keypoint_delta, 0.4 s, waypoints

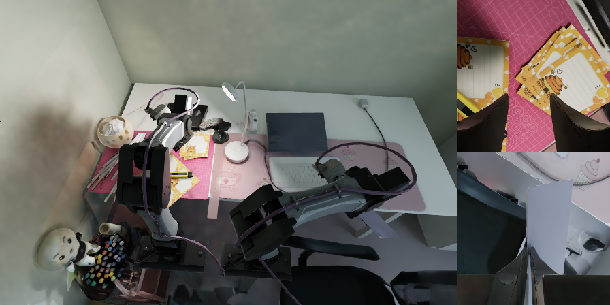R 368 693 276, 21 88 42, 79 -41 46, 3. L -185 760 553, -37 81 46, 65 -13 75, 42. Camera 856, 1 83 56, 100 -1 0

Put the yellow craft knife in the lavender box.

R500500500504498502497502498 L491509461443503465505512429
